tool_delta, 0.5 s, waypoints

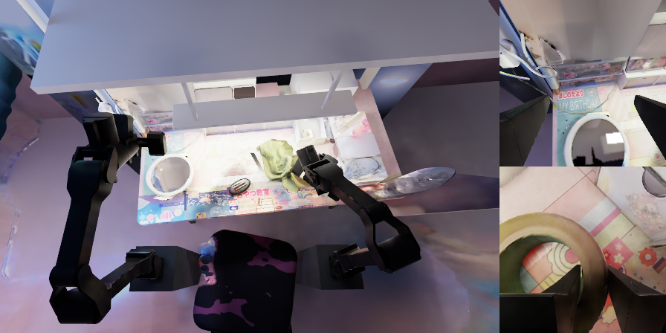R 258 869 312, 28 90 32, 80 -3 -60, 20. L -309 632 362, 2 65 76, 100 1 -3, 86. Camera 902, 1 92 38, 100 -1 0

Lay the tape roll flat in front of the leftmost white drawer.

R508507465501500501480 L500500500500500500500
